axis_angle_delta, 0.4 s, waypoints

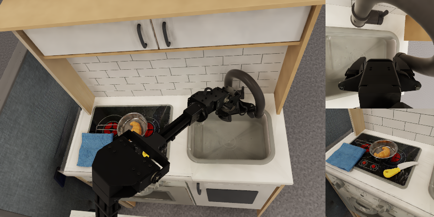R 358 -276 145, 22 -32 -92, 5 -94 34, 55. Camera 1 -237 808, 48 23 -85, 13 -97 -19

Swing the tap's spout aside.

position: -0.4 2.6 -0.3; rotation: -0.49 -0.82 -0.30 0.6; gripper: 4.2
